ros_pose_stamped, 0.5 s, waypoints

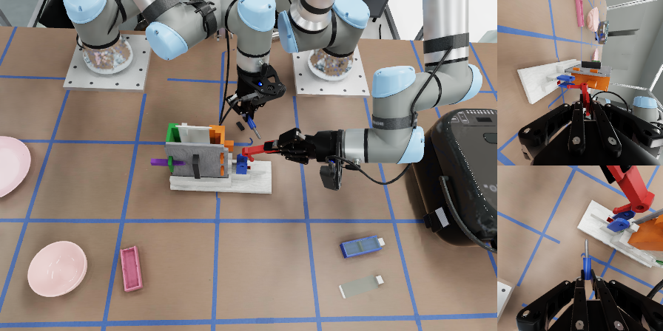R 285 77 103, 12 -1 -99, 45 -89 6, 16. L 426 122 165, -21 -90 -39, -2 -40 92, 13. Camera 826 17 823, -47 7 -88, 2 100 7
right_pose: {position: {x: 0.2848, y: 0.0766, z: 0.1030}, orientation: {x: 0.971, y: 0.231, z: 0.056, w: 0.020}}
right_gripper: {position: 0.0157}
left_pose: {position: {x: 0.4257, y: 0.1219, z: 0.1653}, orientation: {x: 0.832, y: -0.064, z: -0.083, w: 0.545}}
left_gripper: {position: 0.0127}

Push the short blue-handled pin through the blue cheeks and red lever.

right_pose: {position: {x: 0.3234, y: 0.0620, z: 0.1031}, orientation: {x: 0.996, y: -0.023, z: 0.086, w: 0.001}}
right_gripper: {position: 0.0003}
left_pose: {position: {x: 0.4252, y: 0.1170, z: 0.1500}, orientation: {x: 0.832, y: -0.064, z: -0.083, w: 0.545}}
left_gripper: {position: 0.0000}
